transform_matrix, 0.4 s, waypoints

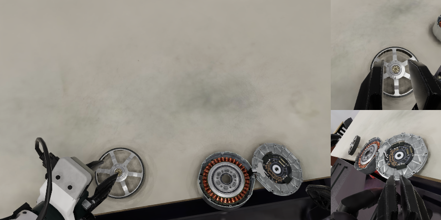R 207 -226 37, 65 72 -24, 46 -62 -63, 7. L 264 101 80, 64 -63 -45, -71 -71 -2, 27. Camera 70 30 692, 43 -5 -90, -11 -99 0
right matrix: 0.607 0.462 0.646 0.207 -0.295 -0.624 0.723 -0.226 0.738 -0.630 -0.243 0.037; gripper: 0.007
left matrix: 0.305 -0.708 0.637 0.264 -0.328 -0.706 -0.628 0.101 0.894 -0.018 -0.448 0.080; gripper: 0.027

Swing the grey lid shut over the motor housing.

right matrix: 0.607 0.308 0.732 0.193 -0.583 -0.453 0.674 -0.217 0.540 -0.836 -0.096 0.030; gripper: 0.031
left matrix: 0.321 -0.710 0.627 0.262 -0.331 -0.705 -0.628 0.105 0.887 -0.006 -0.461 0.078; gripper: 0.028
